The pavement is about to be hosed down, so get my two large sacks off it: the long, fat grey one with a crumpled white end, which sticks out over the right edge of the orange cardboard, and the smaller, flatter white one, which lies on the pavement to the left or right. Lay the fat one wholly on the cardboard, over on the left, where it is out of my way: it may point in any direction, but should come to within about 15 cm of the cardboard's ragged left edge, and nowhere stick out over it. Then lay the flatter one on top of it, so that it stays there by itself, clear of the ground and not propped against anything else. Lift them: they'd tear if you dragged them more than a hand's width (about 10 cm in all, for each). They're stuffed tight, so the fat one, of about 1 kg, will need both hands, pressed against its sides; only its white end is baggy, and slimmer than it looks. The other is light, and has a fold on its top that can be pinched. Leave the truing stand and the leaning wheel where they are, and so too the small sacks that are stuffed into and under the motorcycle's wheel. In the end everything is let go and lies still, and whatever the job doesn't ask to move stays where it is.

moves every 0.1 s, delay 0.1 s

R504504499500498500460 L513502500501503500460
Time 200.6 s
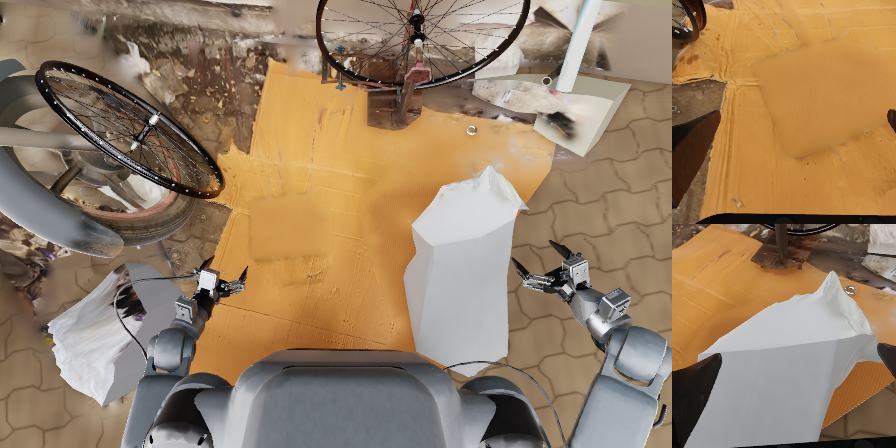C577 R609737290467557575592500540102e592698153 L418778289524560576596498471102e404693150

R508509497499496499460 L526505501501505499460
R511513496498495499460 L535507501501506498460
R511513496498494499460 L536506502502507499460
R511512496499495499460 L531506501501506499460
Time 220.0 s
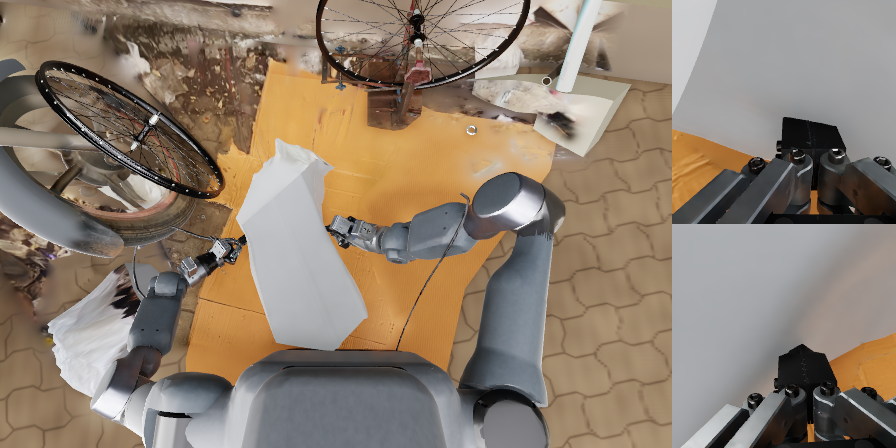C577 R481795315434569529537496593000e575663294 L427807313571536560564501423000e388714207

R493506475496496500500 L503501499
R492505476496496501500 L503501499
R492504476496496501500 L503501499
R492504477496497501500 L503501498
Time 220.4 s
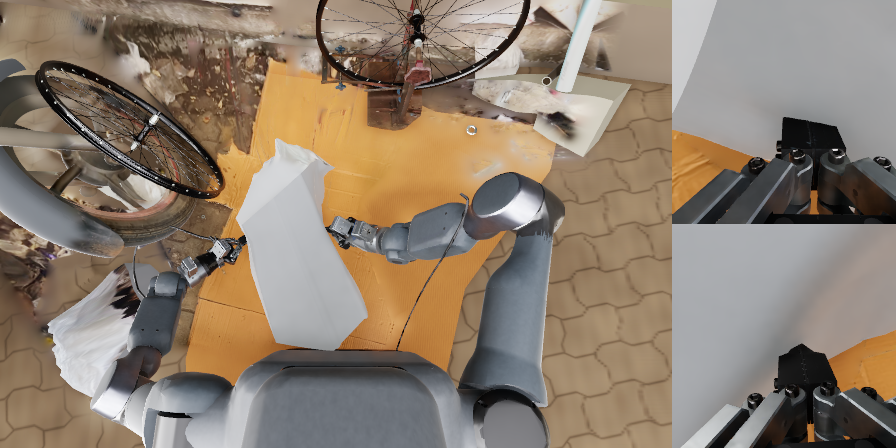C577 R482795314434569529537496593000e575664294 L427807313571536560564501423000e388714207

R492504477496497501500 L503501499
R492503478496497501500 L503501499
R492503478496496501500 L503501499
R492503478497496501500 L503501499
R492503478497497501500 L503501499
R492503479497497501500 L503500499
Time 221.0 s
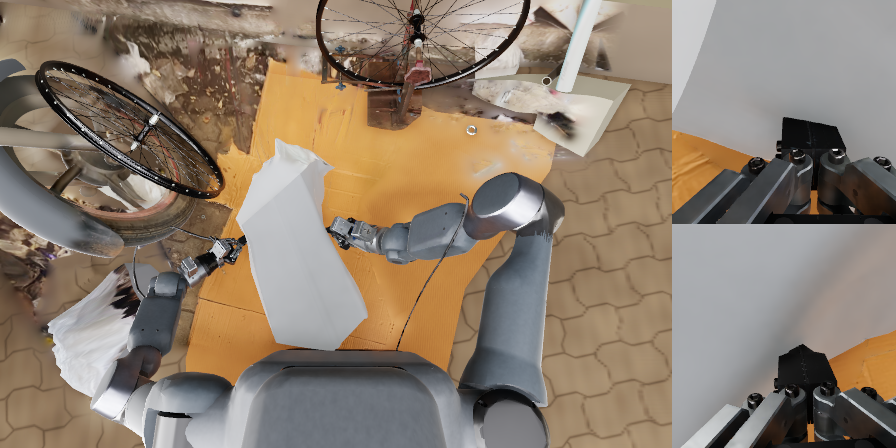C577 R482795314434569528536497593000e575664294 L427807313571536560564501423000e388714207

R492503479496497501500 L503500499
R492503479496497501500 L503500499
R492503479497497501500 L503500499
R492503479497496501500 L503500499
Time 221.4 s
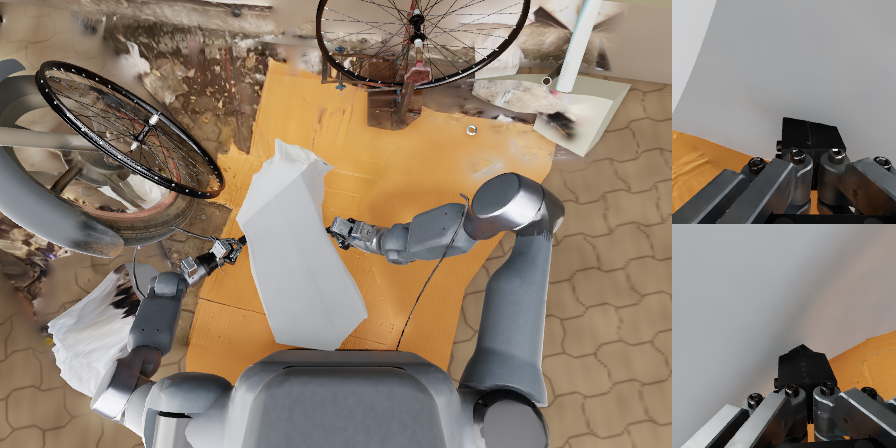C577 R482796314434569528537497593000e575664294 L427807313571536560564501423000e388714207

R492503479497496501500 L503500499
R492503479497497501500 L503500499
R492503479497497501500 L503500499
R492503479496497501500 L503500499
R492502479496497500500 L503500499
R500500500500500500500 L500500500
R500500500
hold
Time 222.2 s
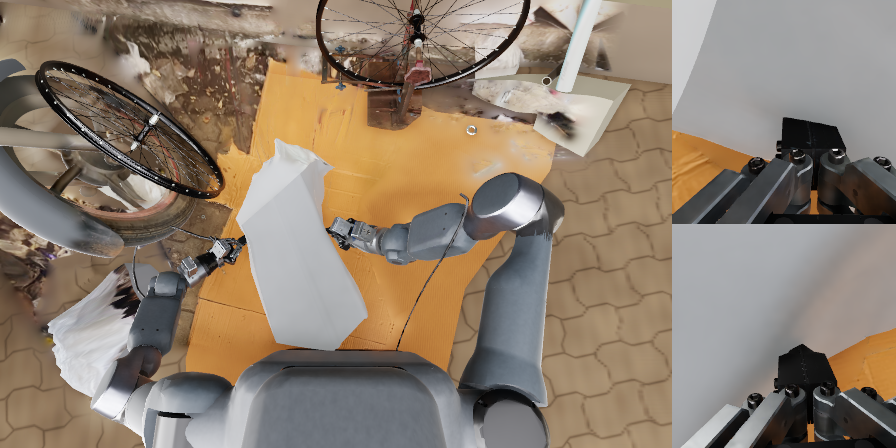C577 R482796314434570528537497593000e575664294 L427807313572536560564501423000e388714207

R499500498
R499500498
R496499497 L503500499
R493498497 L506500499
R491496497 L507499499
R488494496 L508498499
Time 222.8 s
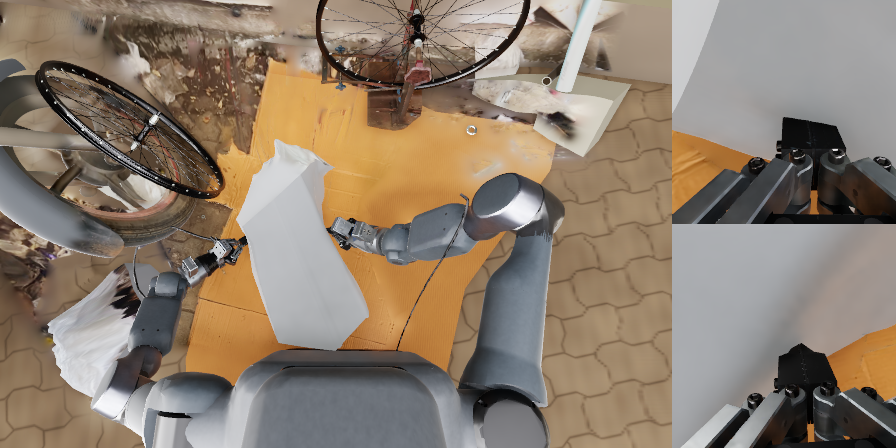C577 R483797314435570529537496593000e575664294 L428808313572537559564500423000e388714207

R485492495 L508497500e505504493
R483491495e491495504 L509496501e506505493
R482490495e490495504 L510495501
R482489495500498503500 L510494502
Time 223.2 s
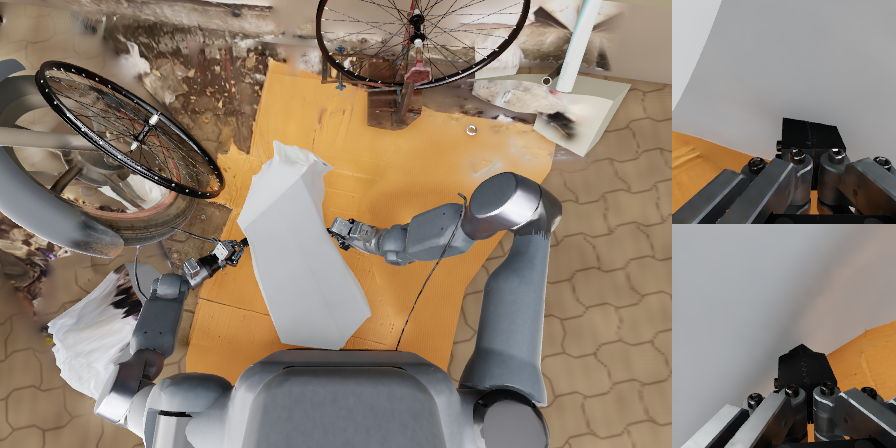C577 R483797314437571529538496592000e574664294 L428809312571538560564500423000e389715205

R483489495500498503500 L509493503
R483490495500498503500 L509492504
R483490495500498503500 L509492504
R483490495500498504500 L508492505
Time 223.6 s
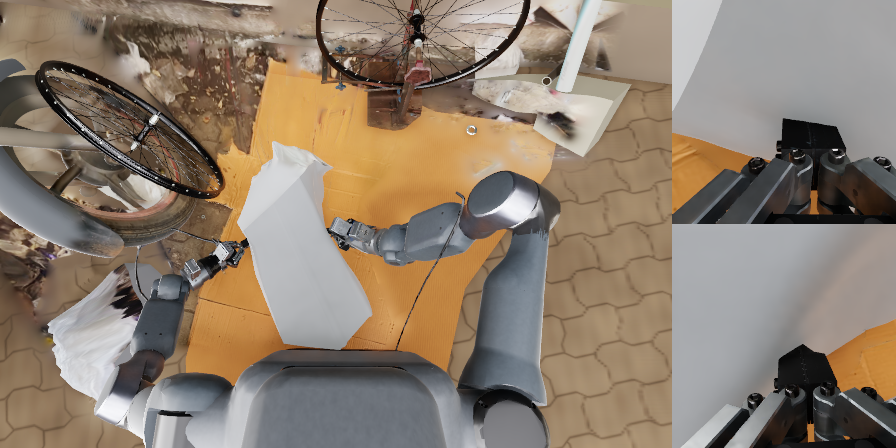C577 R482797314437572529538496592000e573663295 L429809311571538559564500423000e389715205

R483490495500498504500 L508492505
R483490495500498504500 L508492505
R483490495500498504500 L508492505
R483490495500498504500 L508492505
R483490495500498504500 L508492505
R484490495500498504500 L508492505
R484490495500498504500 L508492505
R484490495500498503500 L508492505
R481487494500498503500 L513489504
R479484493500498504500 L518485503
R477476493500497504500 L516477504503500499500
R477469493499497505500 L515469507503501498500
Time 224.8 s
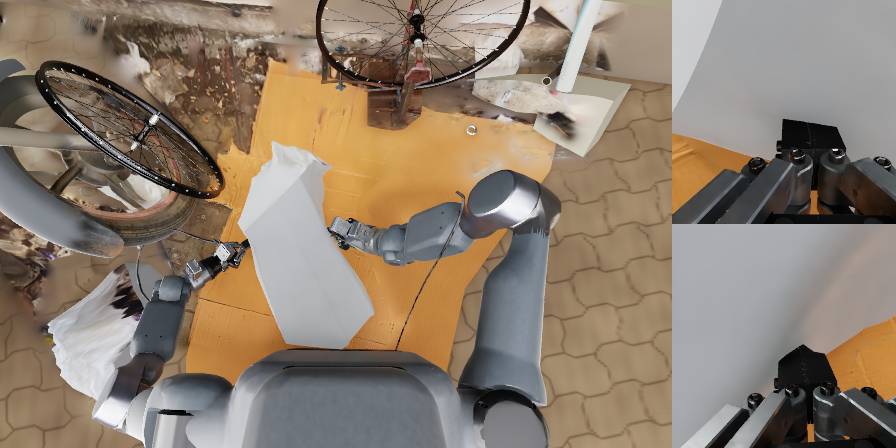C577 R483796314438573530539495592000e573661295 L429809310569539560566500425000e388714203

R477463497499497505500 L515462512503501498500
R477460499499497505500 L514459516504500498500
R477466502500497505500 L513463522504498497500e499498493
R477474502500497505500e505492499 L512468525504497497500e503502496
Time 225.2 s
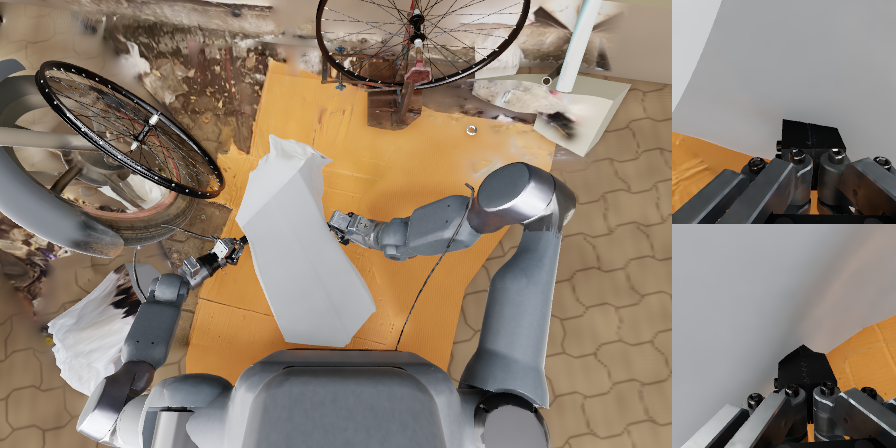C577 R483787317439573530539495592000e575655295 L429800313567540562568500426000e385710199

R477487501499496505500e502503499 L512479526504497498500
R476495502499496505500 L512486525504497498500
R477505499499497505500 L513496521503499497500
R475511495499496505500 L513502516503500497500
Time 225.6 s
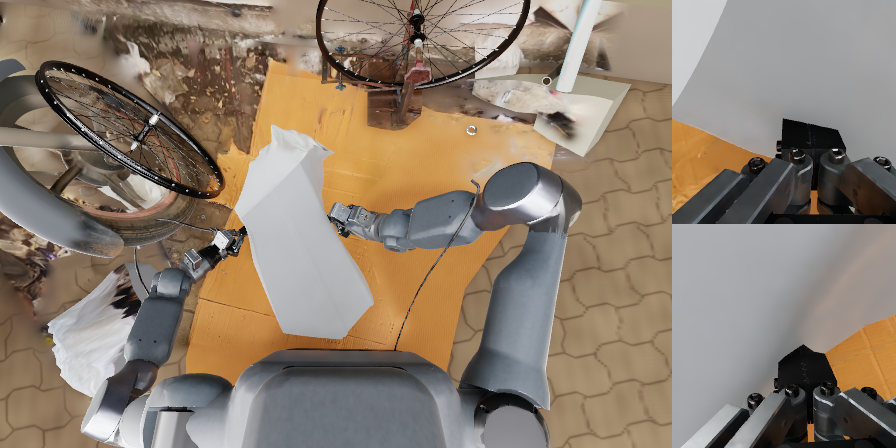C577 R483787322439573531540495592000e576655295 L429798320563540567572500431000e387712199

R474515490499496505500 L513507510503501498500
R474515490500496505500 L513508507503501498500
R476514489500496505500 L513507505503502497500
R478512489499496505500 L513505505503503497500
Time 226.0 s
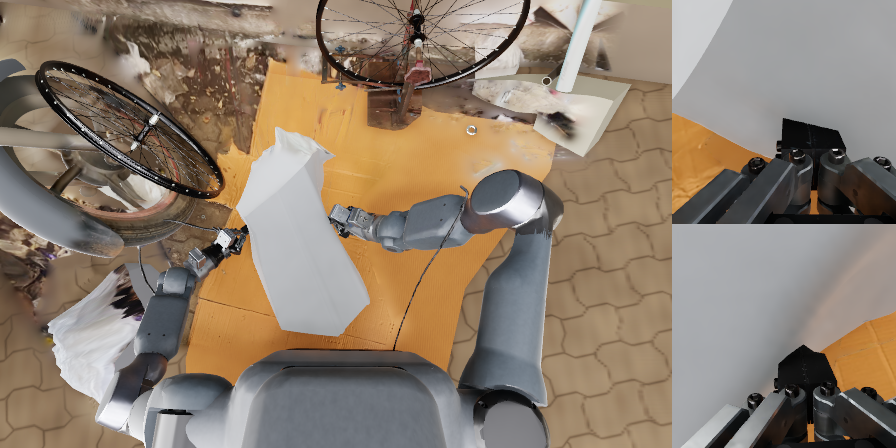C577 R483797323439573531540495592000e574663294 L428805322562539568574501432000e390716203

R478505490499496505500 L513501505503503498500
R479501491500497505500 L512498505502502498500
R479500491500497505500 L511497504502502498500
R480500491500497504500 L510498504502502498500
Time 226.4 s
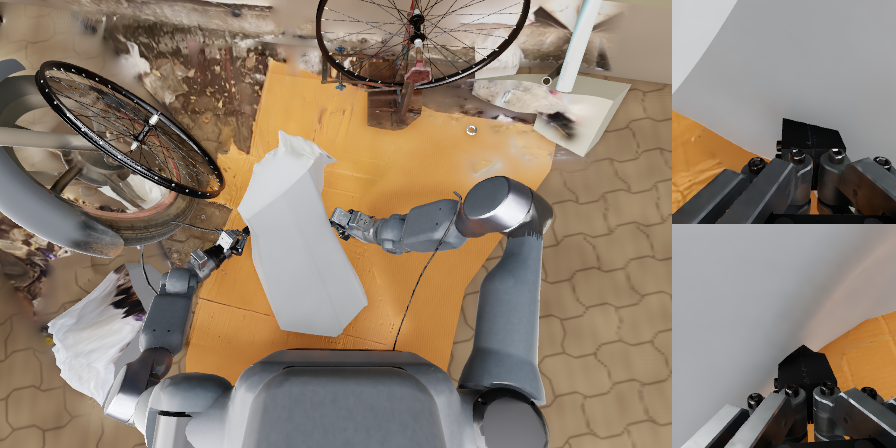C577 R483803322438572530539496592000e572668294 L428809322563539568573501432000e393718205

R481498493500497504500 L510497504502502498500
R480495494500497504500 L510496504e508506501
R482494494500497504500 L508496503e508506501
R483493494500497505500 L506496504
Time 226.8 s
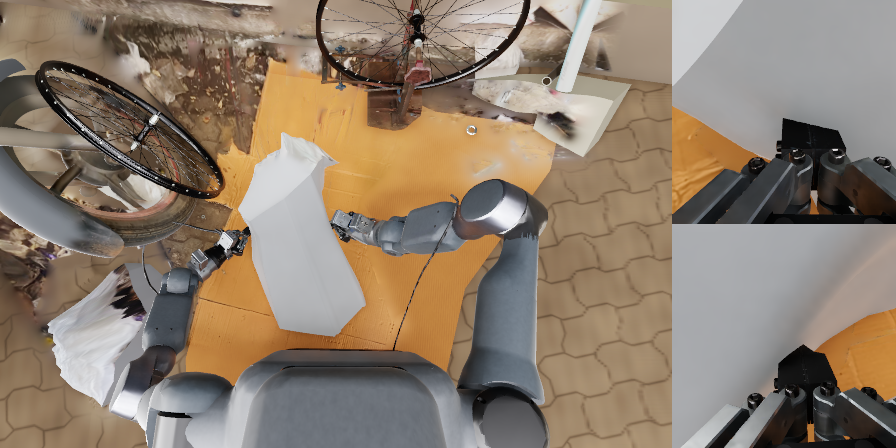C577 R484806321438573530539496592000e572671293 L429810322563538567573500431000e394719207

R485493494500498505500 L504496504
R487494495500498504500e492499502 L502496504
R487494496500498503500e491497503 L502496504
R487493497500498503500 L502495505
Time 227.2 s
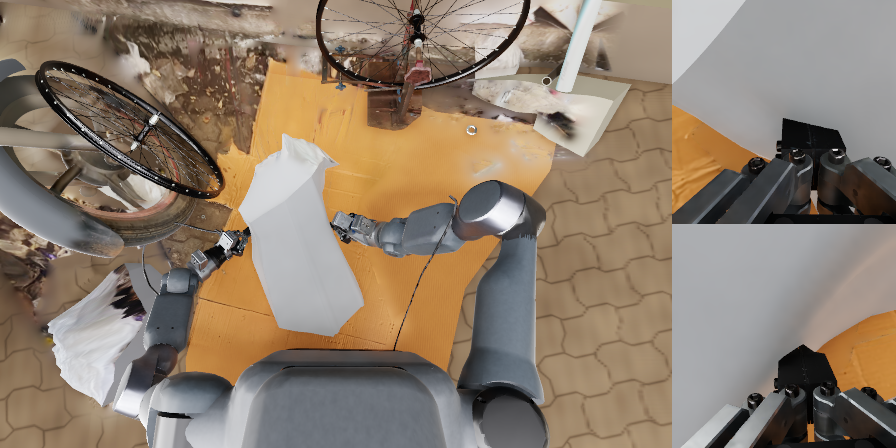C577 R484807320437572529538496592000e571671293 L429811322564538567572500431000e395720207

R487491499500498503500 L502494506
R487491499500498503500 L503494506
R487491499500499503500 L503494506
R487492499501499503500 L503494505
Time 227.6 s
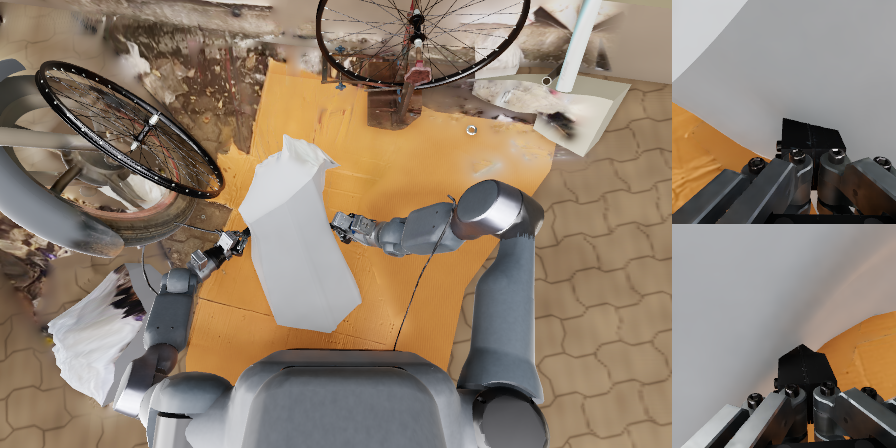C577 R483807320436572528538497593000e570671293 L429811322564538567572500431000e396720207

R487492499501499503500 L503494505
R487492498500499503500 L503495505
R487493497500498503500 L503495505
R487493497500498503500 L503494505
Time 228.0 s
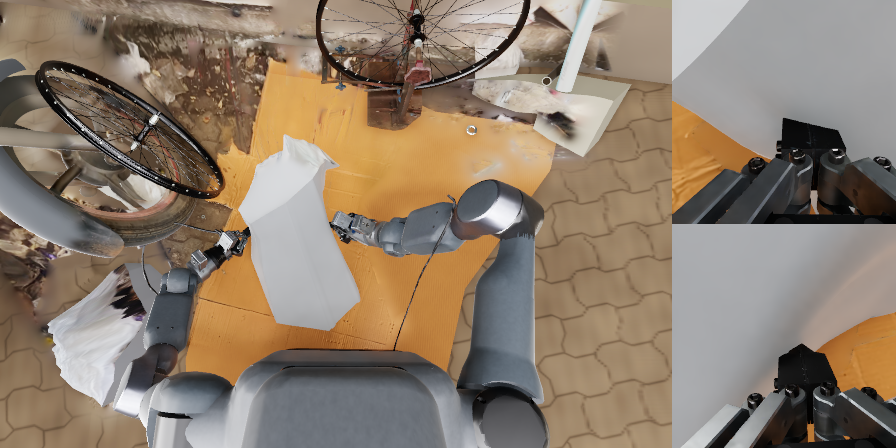C577 R483806321436571529538496592000e570671293 L429811322564538567572500431000e396720207

R488493497 L503494505
R488493497 L503494505
R488494497 L503494505
R488494497 L503494505
R488494497 L503494505
R488494497 L503494505
R488494497 L503494505
R489494497 L503494505
R489494497 L503494505
R489494497 L503494505
R489494497 L503494505
R496493500 L496495499
R504491503 L489495493
R515489508 L478495484
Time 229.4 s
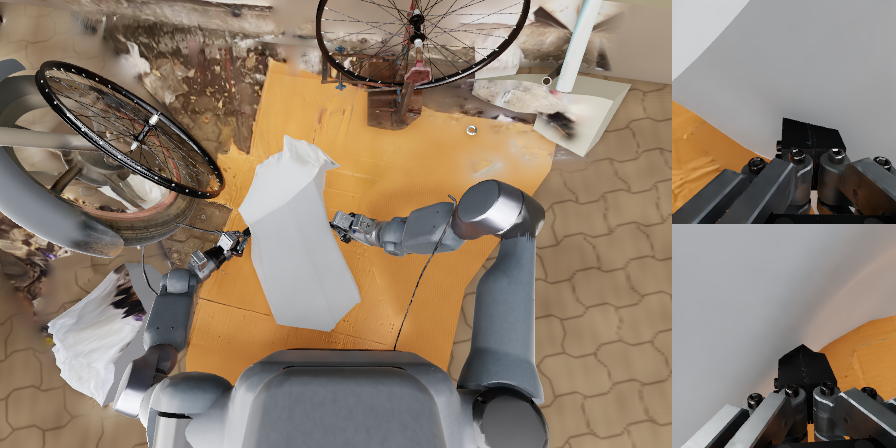C577 R483805321435570528537497593000e571670293 L429811320565537566571500430000e395720207

R526490511 L468496480500498501500
R524496508 L470497488500497502500
R523494504500502499500 L473490489498496503500
R525490499 L474485483496496503500
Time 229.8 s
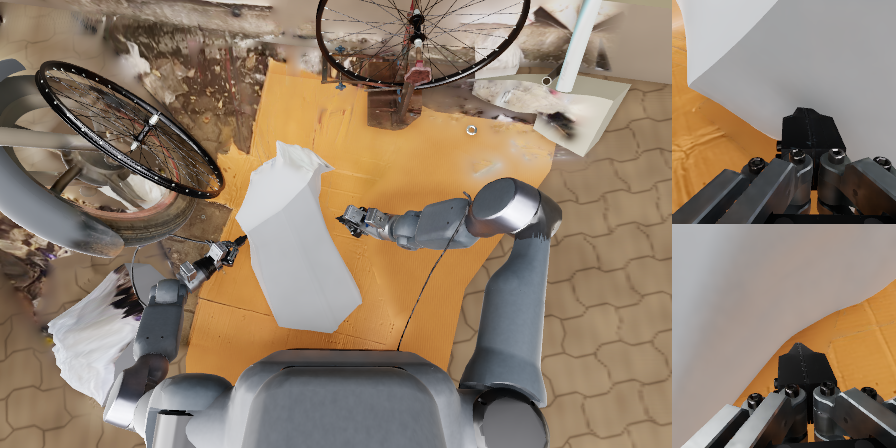C577 R491802324434569528537497593000e577667293 L422810313565537566572499430000e392717202

R535488501 L469484475495496504500e485478466
R522492500499501499500e508486500 L479489486497497503500e494488478
R520491498500502500520e507486500 L480486488497496503500
R523488494500502500520 L476482483495495504500
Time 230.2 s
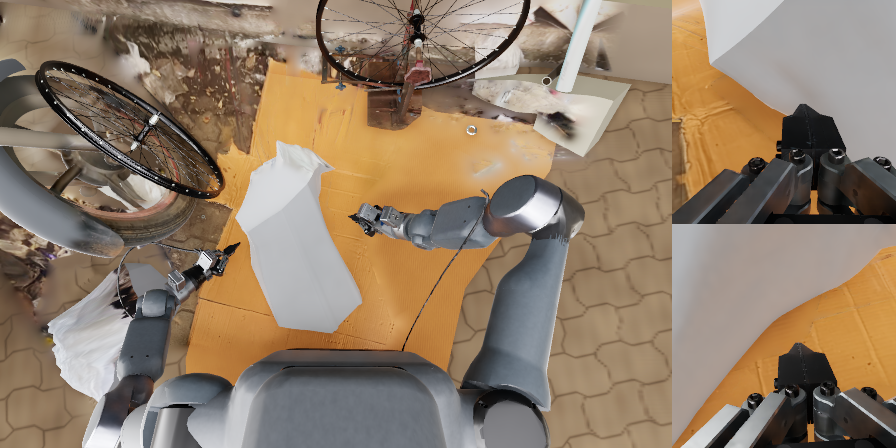C577 R501798324434569530539497592002e583661291 L415805305561543566574497433000e387710191

R534488494499503499517 L473479477494495505500
R521491497500501500505 L483485486496497503500
R519491497500501500522 L484484487496496503520
R525488495500502500521 L479481483494495505520
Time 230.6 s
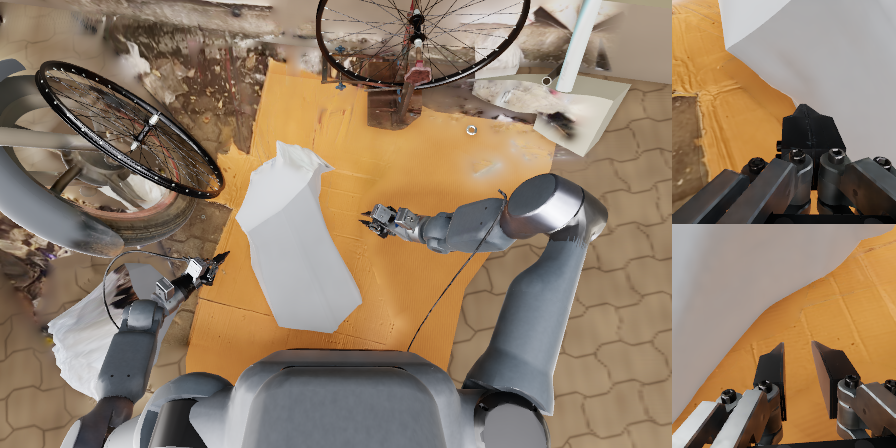C577 R510794323435569531541497591023e588656290 L409799297556550566578495437001e381700182

R533486495500503499515 L476478477493495506517
R521491496 L484483488496497504506
R519491496499501500521e521492488 L484484487496497503522
R525488496500501500521e527490483 L479480483494495504521
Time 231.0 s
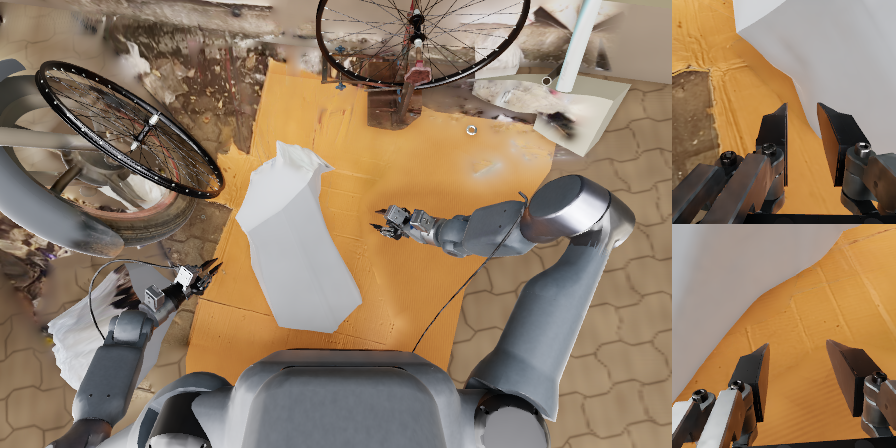C577 R519790321436570532543497590043e595651287 L404793289550558564581493442022e377687174

R533486497500503500515 L475478478493494506515
R518490497 L485484487496497504505
R519491496500502500521 L484485488496497504517
R524487495500502500521 L477482484494495505516
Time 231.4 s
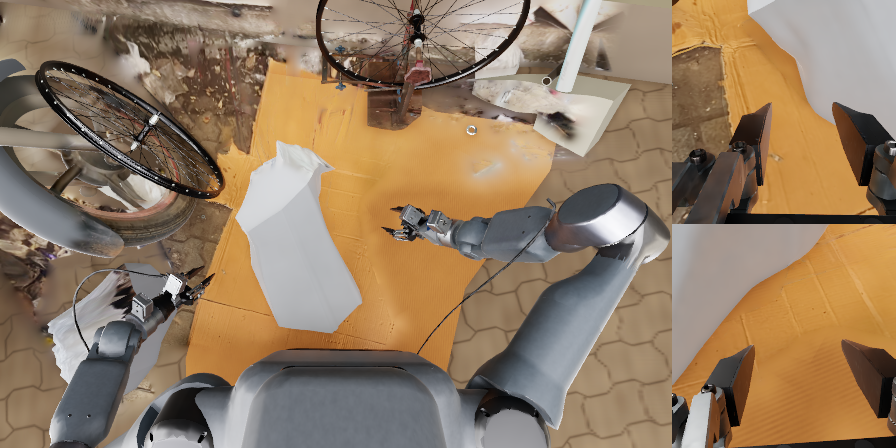C577 R529785320437569534545497589064e604647281 L398786281544565561585492447042e375676168

R533486495499503500515e530488474 L473479479493495505512
R520491497e523494479 L482485488496497504500
R518491499500502500521 L480487489495497504511
R518488497500501500520 L474486484494495505510
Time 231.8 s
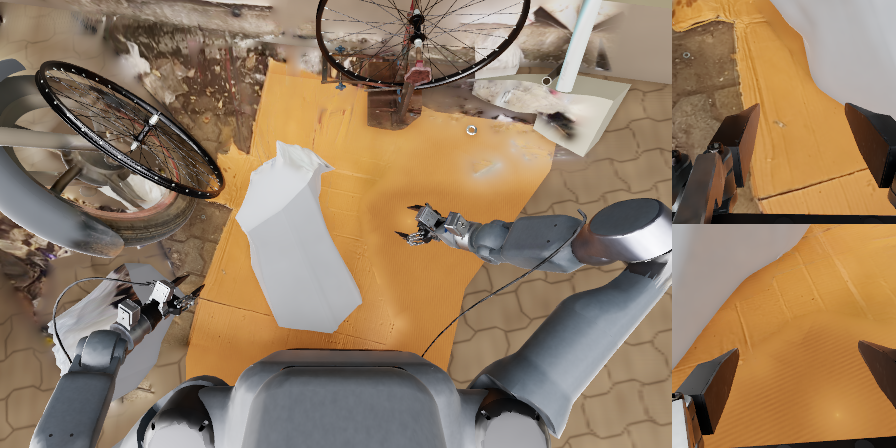C577 R539781318438570535547498588084e612644273 L392780273538572557588491452057e376666162

R527488496500502500515 L468483480493494506508
R517492497e516495482 L479489488496496504500
R514493498e515497482 L477490491496497504500
R514491498500502500500 L470490486494496504500
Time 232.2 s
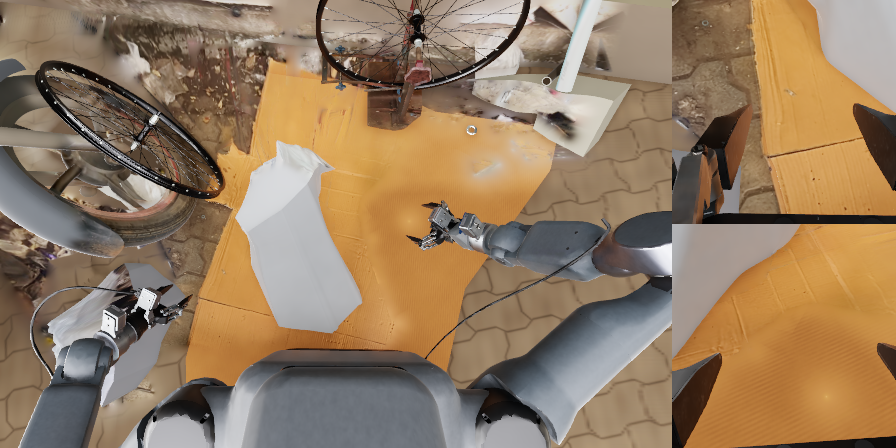C577 R546777316438570536548498588101e617640267 L384776266532579553590492458065e379660157

R518491498 L463488483493495505500
R511495498 L475492490496496504500
R505498499 L474493491496497504500
L468494487495496504500
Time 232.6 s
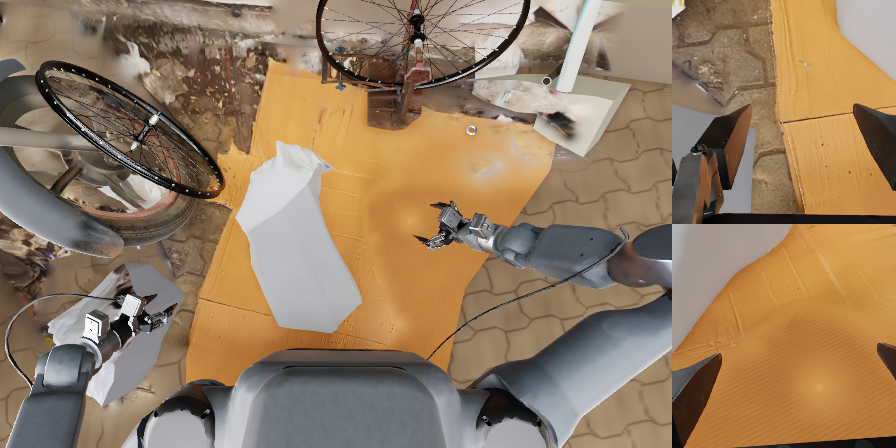C577 R551775316439570537550498587101e621639262 L375773259526584548593492463065e380655155

L459493485494495505500
Re504502495 L471496491496496504500
Re504503494 L470496492496496504500
L465496488495496504500
